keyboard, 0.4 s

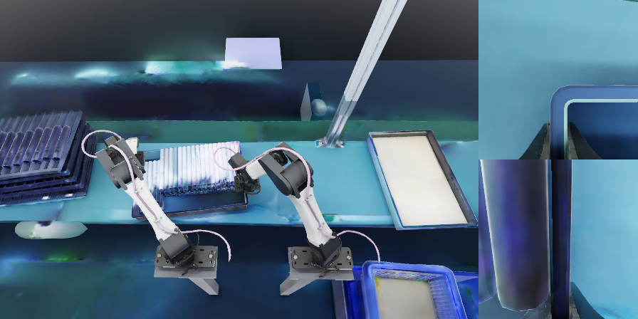R 5 1085 501, -10 98 19, 99 8 12, 7. L -489 1076 645, -4 85 53, 99 -2 12, 8. Camera 1155, -2 86 51, 100 2 0

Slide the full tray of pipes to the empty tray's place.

R> d1 x7 L> d1 x8
